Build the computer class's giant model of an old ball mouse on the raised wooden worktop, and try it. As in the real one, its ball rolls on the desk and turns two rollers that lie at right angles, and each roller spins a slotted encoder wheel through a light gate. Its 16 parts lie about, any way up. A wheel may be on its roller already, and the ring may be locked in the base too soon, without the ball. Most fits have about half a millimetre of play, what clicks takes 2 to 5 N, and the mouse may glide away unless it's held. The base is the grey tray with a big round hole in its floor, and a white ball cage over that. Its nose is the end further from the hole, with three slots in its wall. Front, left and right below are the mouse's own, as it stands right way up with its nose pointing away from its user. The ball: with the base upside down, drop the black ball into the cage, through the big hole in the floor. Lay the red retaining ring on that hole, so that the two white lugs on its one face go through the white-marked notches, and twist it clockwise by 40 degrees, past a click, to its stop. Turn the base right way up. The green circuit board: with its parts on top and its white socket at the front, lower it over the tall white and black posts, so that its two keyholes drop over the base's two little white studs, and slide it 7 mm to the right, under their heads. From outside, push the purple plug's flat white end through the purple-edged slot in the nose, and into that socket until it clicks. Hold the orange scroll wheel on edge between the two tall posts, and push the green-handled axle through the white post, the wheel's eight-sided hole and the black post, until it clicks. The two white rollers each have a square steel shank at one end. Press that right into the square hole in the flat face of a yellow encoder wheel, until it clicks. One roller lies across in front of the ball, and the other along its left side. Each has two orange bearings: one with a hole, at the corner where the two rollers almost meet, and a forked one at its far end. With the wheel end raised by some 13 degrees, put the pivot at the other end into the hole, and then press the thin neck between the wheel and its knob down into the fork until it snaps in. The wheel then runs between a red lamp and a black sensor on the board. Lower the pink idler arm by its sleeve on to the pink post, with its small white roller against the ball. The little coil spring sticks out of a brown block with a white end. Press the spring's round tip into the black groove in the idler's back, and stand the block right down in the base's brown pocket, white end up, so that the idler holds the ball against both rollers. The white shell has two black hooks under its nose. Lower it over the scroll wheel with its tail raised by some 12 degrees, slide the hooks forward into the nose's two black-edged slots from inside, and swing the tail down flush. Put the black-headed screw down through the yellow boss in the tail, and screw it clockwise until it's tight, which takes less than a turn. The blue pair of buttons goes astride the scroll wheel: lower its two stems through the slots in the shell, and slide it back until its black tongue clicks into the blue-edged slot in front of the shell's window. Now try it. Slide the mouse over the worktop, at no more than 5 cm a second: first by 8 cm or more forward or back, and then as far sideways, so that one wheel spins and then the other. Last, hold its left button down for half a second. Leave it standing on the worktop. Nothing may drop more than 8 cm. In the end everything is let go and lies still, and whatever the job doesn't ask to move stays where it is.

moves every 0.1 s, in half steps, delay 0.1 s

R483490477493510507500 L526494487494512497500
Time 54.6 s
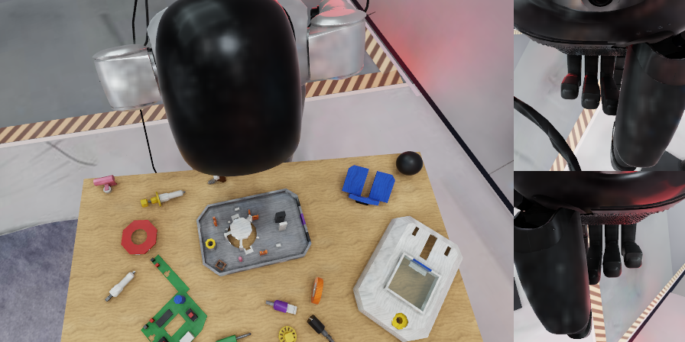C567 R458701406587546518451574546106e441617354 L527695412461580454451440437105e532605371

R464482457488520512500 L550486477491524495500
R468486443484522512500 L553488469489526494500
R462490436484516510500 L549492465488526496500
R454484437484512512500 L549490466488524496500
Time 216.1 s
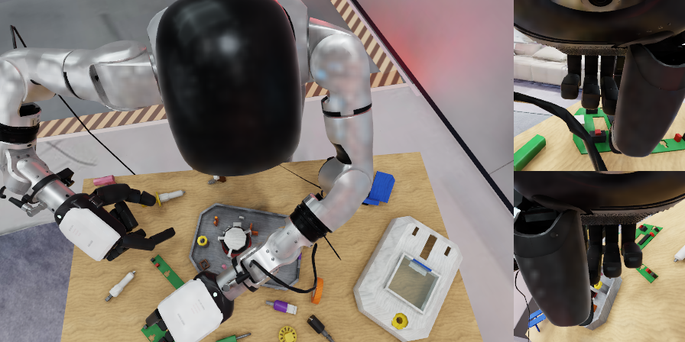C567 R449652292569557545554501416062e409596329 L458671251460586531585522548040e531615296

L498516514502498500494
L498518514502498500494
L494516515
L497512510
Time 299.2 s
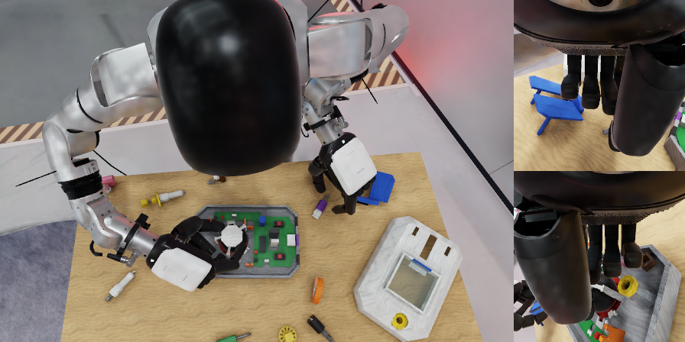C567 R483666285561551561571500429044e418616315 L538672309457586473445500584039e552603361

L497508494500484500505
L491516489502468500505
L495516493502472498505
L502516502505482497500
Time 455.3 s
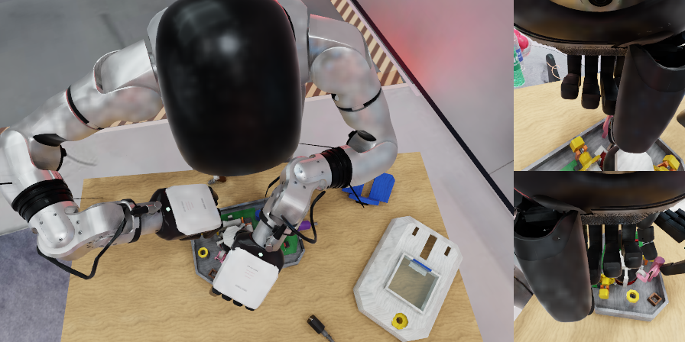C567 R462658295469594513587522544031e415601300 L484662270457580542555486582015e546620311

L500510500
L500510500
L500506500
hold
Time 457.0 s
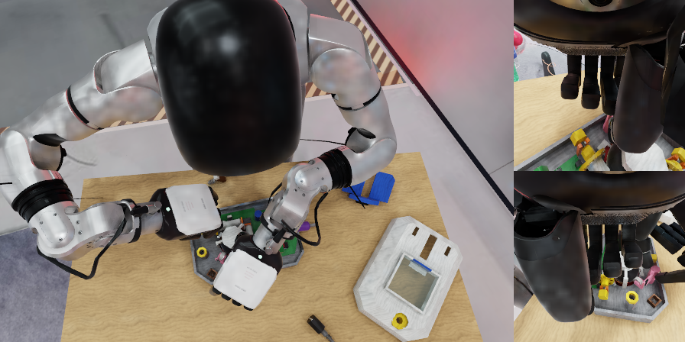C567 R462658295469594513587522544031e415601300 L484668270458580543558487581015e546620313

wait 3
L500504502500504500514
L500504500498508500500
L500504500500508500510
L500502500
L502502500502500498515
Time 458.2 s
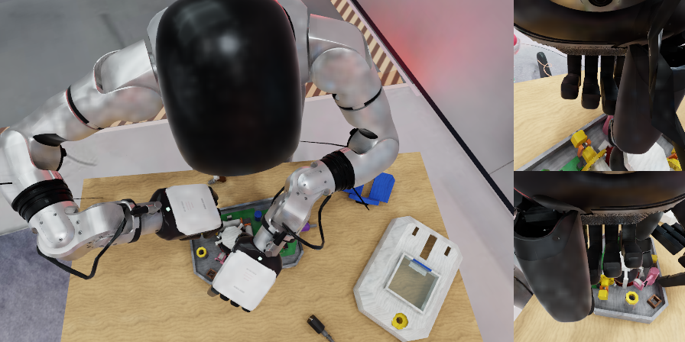C567 R462658295469594513587522544031e415602300 L484668270459580545561487578025e547619312

R493504519497470495500 L500438500494504499505
R490506529497458495500 L504448503486514500510
R489506533497454494500 L506462501478524501510
R489506535497454494500 L506476503472534500513
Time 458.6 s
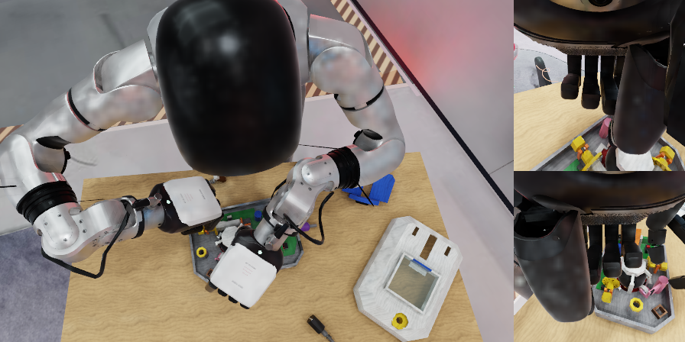C567 R461658297470595505579522557031e416603299 L485661271463582544564488576029e549617311

R487506535497454494500e505508495 L497478508471540502510
R489504533495456493500e503496492 L497480510471540502512
R487508533495456495500 L497482510471540502511
R487510533494456497500 L497482510471540502513
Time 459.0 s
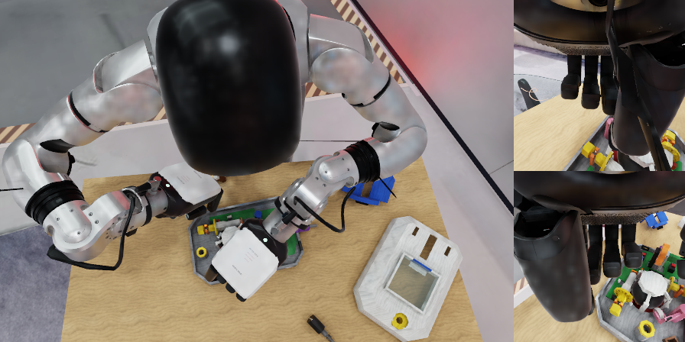C567 R460659302475597495563520575031e417604298 L487659273473588538579498561039e556612313

R490510531496456497500 L499484510471542502511
R493510533498456498500 L503488510472540500513
R493512533498456498500 L503492510472540500511
R497514536498458498500 L500492512472540500512
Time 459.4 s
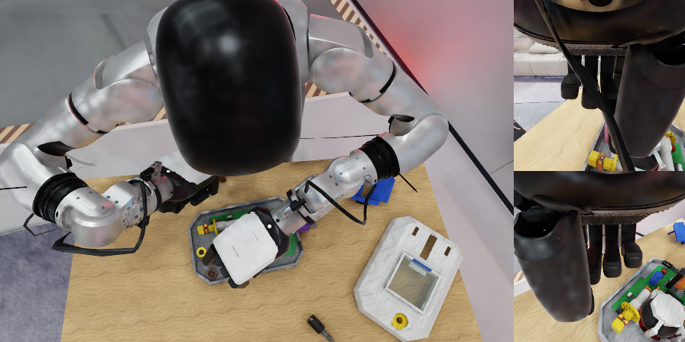C567 R460660306481597485542522588031e418602295 L487657275481594528592507539049e561606314

R501514538499458496500 L504494513474540500510
R503514539499458496500 L505494511474540498508
R505514537499458496500 L505494509472538498506
R505514537499458496500 L505496509472538500505
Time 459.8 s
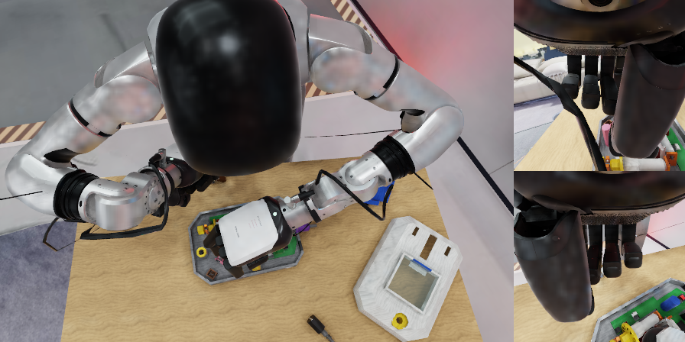C567 R461661310489597477520524595031e421604292 L488656277487598517598511515055e563602314

R505514537498458498500 L507496509474538500505
R505514535498458498500 L509498509474538498505
R504512541502458498500 L509500511474538498505
R499508536504472501500 L507500507484524500505
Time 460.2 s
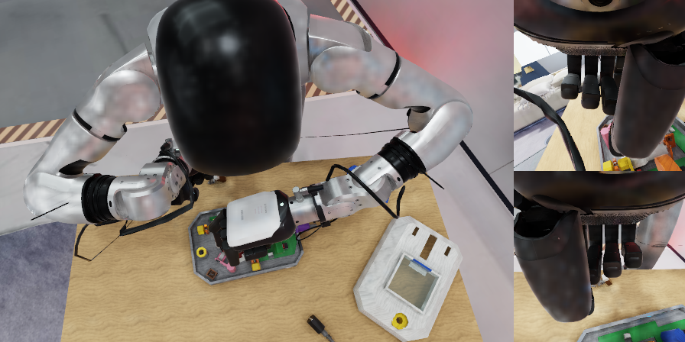C567 R463664314499596472498528596031e426607287 L489656279490599503599511489055e564599314

R498508528502474500500e525496477 L506498503486522500505
R498508528502476500500e525494477 L506498503486520500505
R502510529502472498500 L506500503484522500505
R496508530504482501500 L506500501490514501505
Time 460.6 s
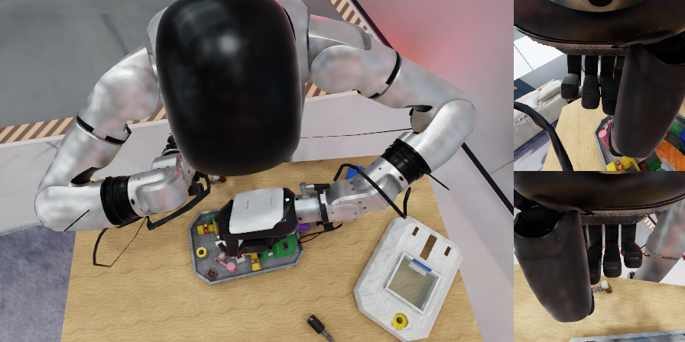C567 R464665317504596471484529594031e431607283 L490657280490599494596508473055e565598313

R496504516502490500500 L506498501486520500505
R495502509e503488490 L507498505480526499505
R497500508e504484488 L509500507474534498505
R497502510 L511502508474536498505
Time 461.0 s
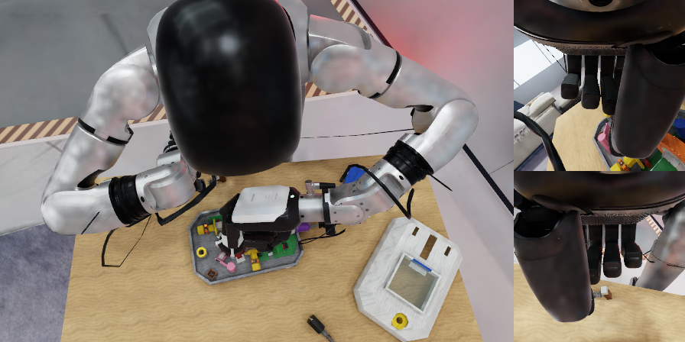C567 R464665318506595471479530593031e433607282 L491657282489598486591505459055e565597313

R494502513 L508500501484522500505
R497502508 L506500497492508499505
L501496496498500502505
L501494494500498502505
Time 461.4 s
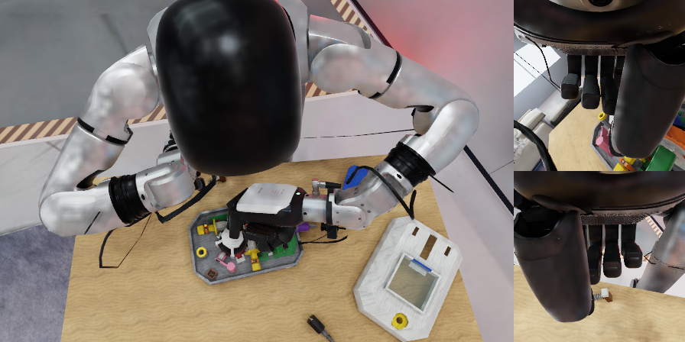C567 R464666320506596472478528593032e434606282 L492658283487597478584499446055e565597312

L499494496502498502505
L501494496502498502505
L500496498502498502505
L500498498502498502505
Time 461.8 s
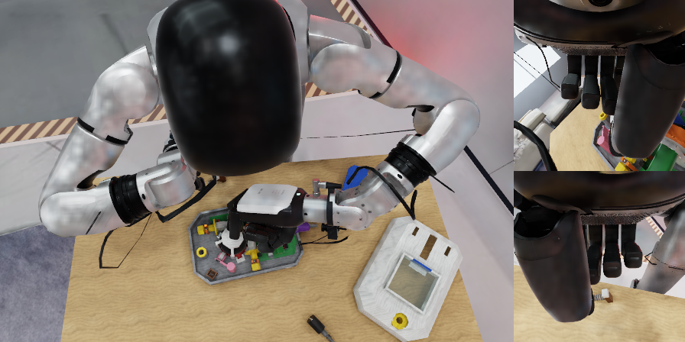C567 R464666320506596472478528593032e434606281 L492657283487597478584499446055e565597312

L498498498500498502505
L500500498500498500505
L500500500500500500505
L500500500500500500505
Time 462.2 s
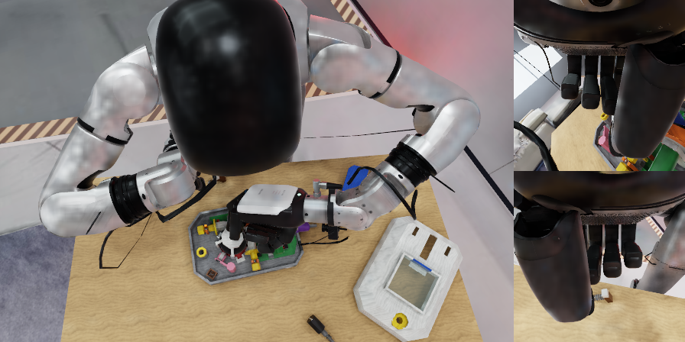C567 R464666320506596472478528593032e434606281 L492657282486597478585500447055e565597312

L500500502500500500505
R514508504 L500500500500500500505
R529518506 L500500500500500500505
R535524509 L500500500500500500505
R527524508 L500500500500500500505
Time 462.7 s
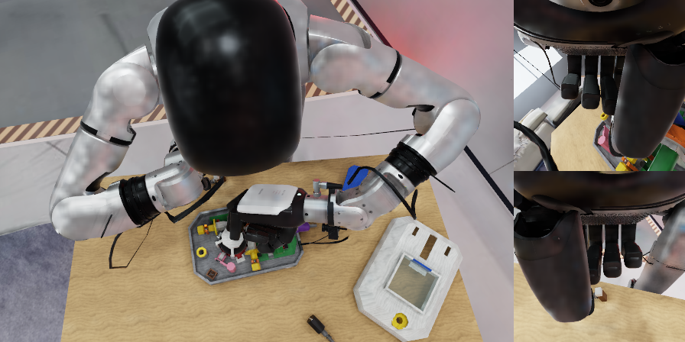C567 R468667321508596472477529593032e437608280 L492657282486597478585500447055e565597313

R520520505499504504500e532504488 L500500500500500500505
R516518504499504504496e526498489 L500500500500500500505
R512518502 L500500500500500500505
R509516507 L500500500500500500505
